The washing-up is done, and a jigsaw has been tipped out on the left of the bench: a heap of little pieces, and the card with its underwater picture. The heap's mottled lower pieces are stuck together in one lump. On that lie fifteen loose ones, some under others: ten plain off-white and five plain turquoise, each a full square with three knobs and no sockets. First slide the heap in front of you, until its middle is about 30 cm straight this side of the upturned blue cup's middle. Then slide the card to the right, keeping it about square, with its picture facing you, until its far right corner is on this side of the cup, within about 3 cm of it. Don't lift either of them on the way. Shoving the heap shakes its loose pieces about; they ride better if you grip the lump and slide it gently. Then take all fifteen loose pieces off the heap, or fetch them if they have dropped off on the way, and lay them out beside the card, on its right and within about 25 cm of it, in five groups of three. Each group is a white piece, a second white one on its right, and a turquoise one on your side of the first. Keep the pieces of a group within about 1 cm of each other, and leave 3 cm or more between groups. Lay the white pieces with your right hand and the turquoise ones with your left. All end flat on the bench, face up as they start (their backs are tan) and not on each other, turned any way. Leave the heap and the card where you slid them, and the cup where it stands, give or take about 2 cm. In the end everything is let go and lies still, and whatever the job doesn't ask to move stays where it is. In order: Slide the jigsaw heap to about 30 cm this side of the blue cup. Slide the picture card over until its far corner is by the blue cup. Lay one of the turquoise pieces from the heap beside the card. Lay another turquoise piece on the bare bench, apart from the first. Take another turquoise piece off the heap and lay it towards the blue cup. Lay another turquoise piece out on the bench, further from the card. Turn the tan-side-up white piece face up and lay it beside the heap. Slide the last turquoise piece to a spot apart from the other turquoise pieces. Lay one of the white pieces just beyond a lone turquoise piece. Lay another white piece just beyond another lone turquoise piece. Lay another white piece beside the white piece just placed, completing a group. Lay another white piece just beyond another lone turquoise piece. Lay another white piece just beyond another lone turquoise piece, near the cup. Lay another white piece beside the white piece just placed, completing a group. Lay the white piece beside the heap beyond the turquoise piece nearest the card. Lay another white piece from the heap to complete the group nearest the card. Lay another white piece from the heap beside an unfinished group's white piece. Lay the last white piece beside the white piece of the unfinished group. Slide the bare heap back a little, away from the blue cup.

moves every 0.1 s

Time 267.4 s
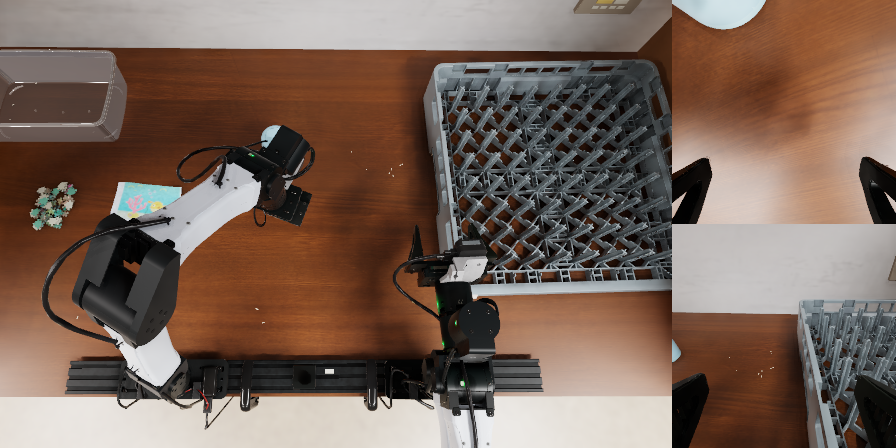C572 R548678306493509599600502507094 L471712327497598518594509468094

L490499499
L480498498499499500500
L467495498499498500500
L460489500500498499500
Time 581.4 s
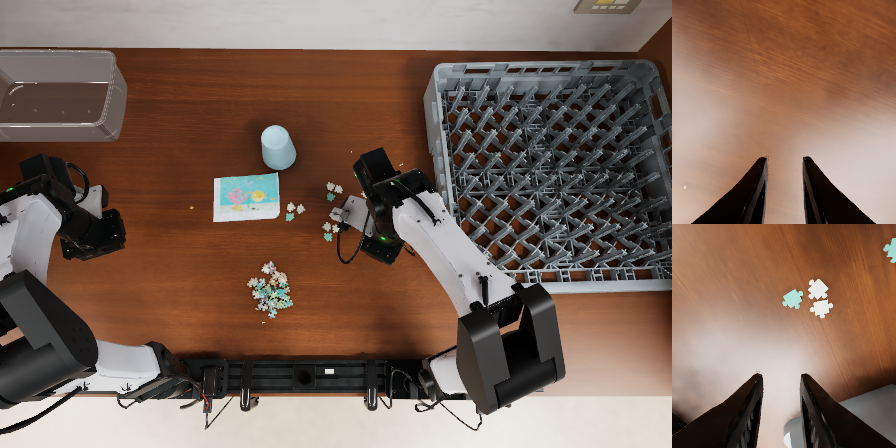C572 R524702302501600496548503588026 L395708302499600499593502536024

R505491504503499500500
R504492505503500500500
R504492505503500500500
R504492506504500501500
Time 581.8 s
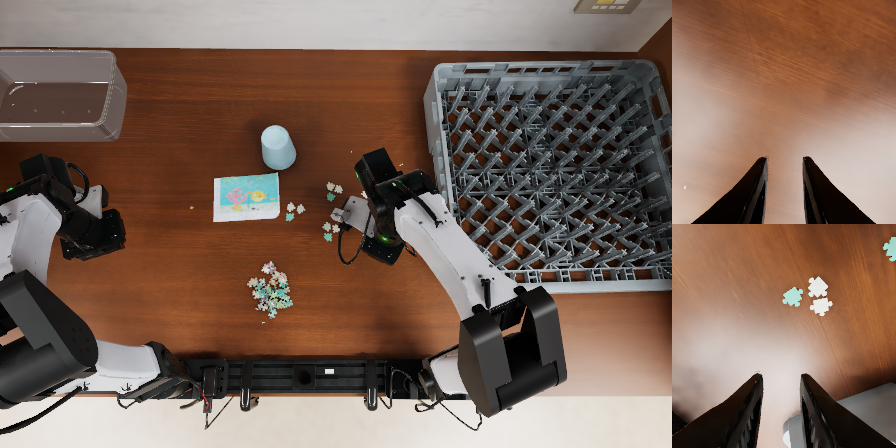C572 R524702302500600497548503588026 L395708302499600499593502536024

R503493505503500500500
R502496504
R501498503
R500498503
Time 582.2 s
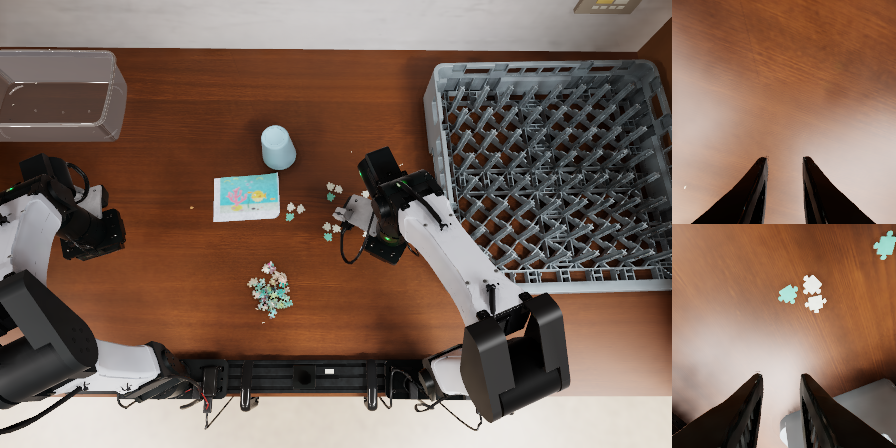C572 R525701302500600499548501588026 L395708302499600499593502536024

R500498503
R499498503
R499498503
R499499502
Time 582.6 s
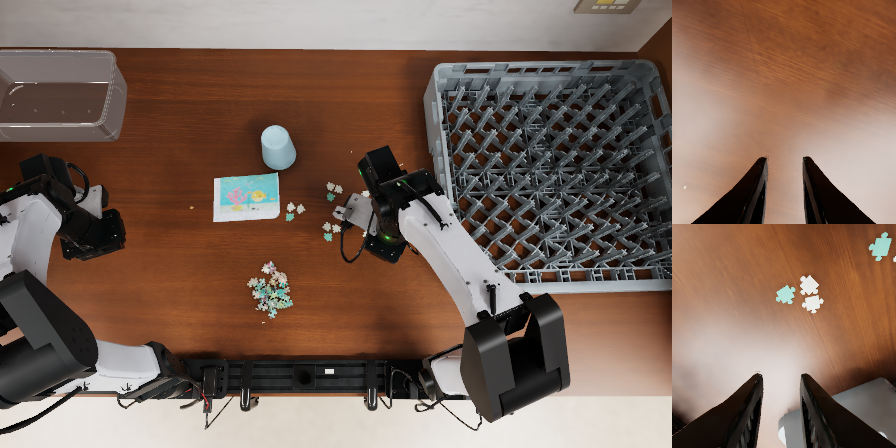C572 R525700303500600499548500588026 L395708302499600499593502536024

hold
hold
hold
hold
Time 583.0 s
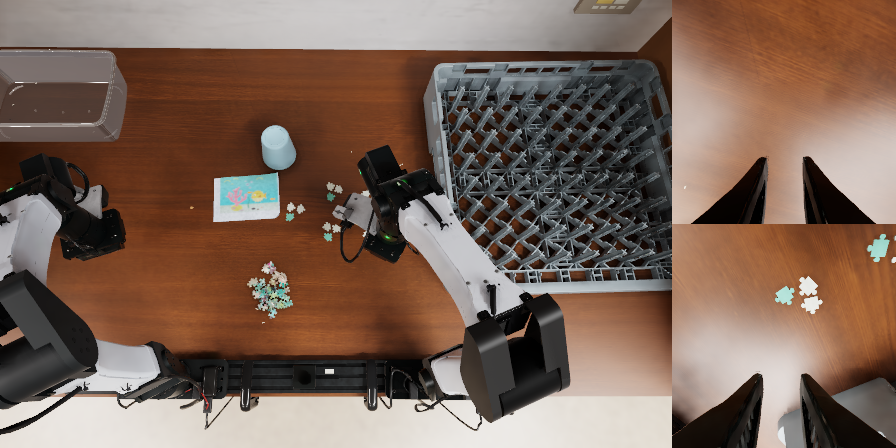C572 R525700303500600500548500588026 L395708302499600499593502536024

hold
hold
hold
hold
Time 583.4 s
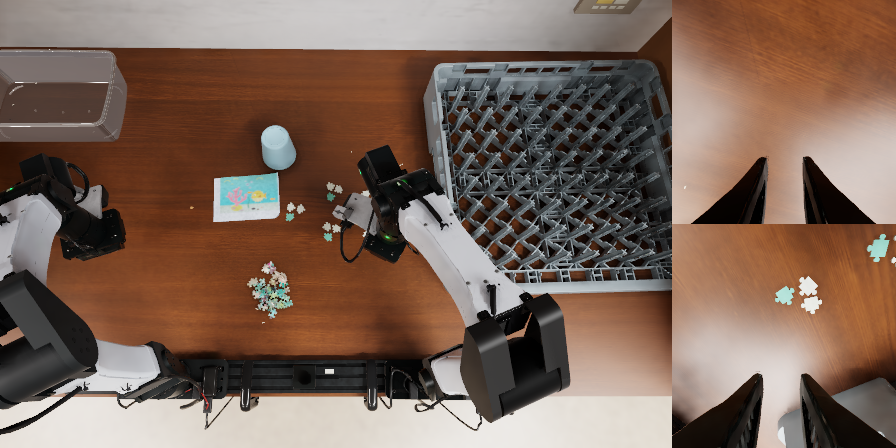C572 R525700303500600500548500588026 L395708302499600499593502536024

hold
hold
hold
hold
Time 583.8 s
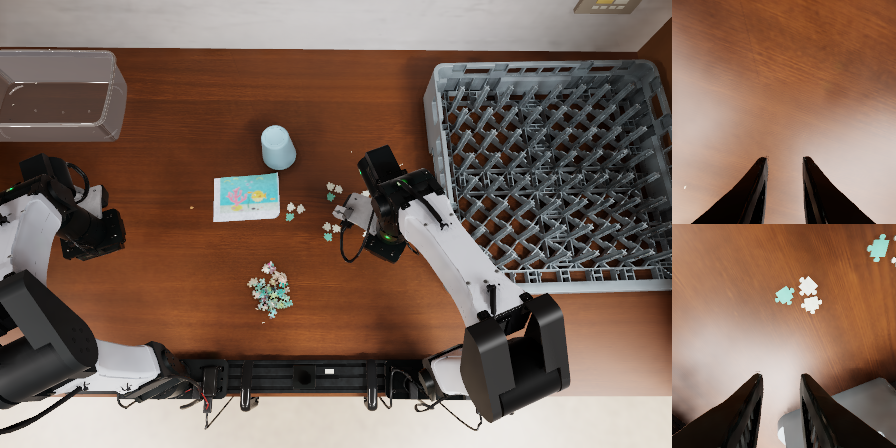C572 R525700303500600500548500588026 L395708302499600499593502536024

done
